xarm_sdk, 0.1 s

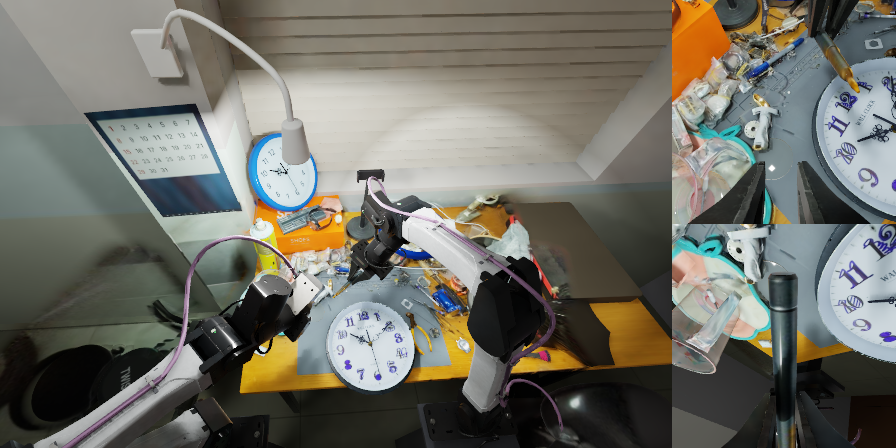R 293 -39 184, -17 53 -83, -71 -65 -28, 9. L 228 75 205, 58 -49 -65, -72 -69 -13, 16. Camera -66 27 822, 65 -4 -76, -6 -100 0
right.set_servo_cartesian([292.7, -38.7, 183.7, -161.6, 29.0, -38.0])
right.set_gripper_position(87)
left.set_servo_cartesian([227.8, 75.3, 204.8, -169.0, -48.7, -54.6])
left.set_gripper_position(155)

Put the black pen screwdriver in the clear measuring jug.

right.set_servo_cartesian([292.9, -38.6, 183.7, -161.6, 29.0, -38.0])
right.set_gripper_position(62)
left.set_servo_cartesian([225.7, 53.1, 219.1, -164.3, -59.1, -56.7])
left.set_gripper_position(151)
